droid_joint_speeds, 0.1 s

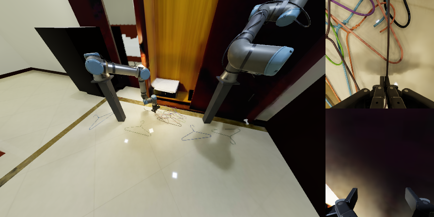R joints -130 -17 -136 -70 132 -26, 149 -709 1064, 86 14 -49, 12 -99 -8, 87. L joints -150 -199 -72 1 92 78, 143 143 29, 0 0 -100, -67 74 0, 4. Camera -891 -8 1075, 73 2 -68, 3 -100 0

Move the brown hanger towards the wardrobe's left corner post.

[0.00, 0.00, 0.00, 0.00, 0.00, 0.00, 0.00, -0.01, 0.09, -0.24, 0.16, 0.00, -0.02, 1.00]
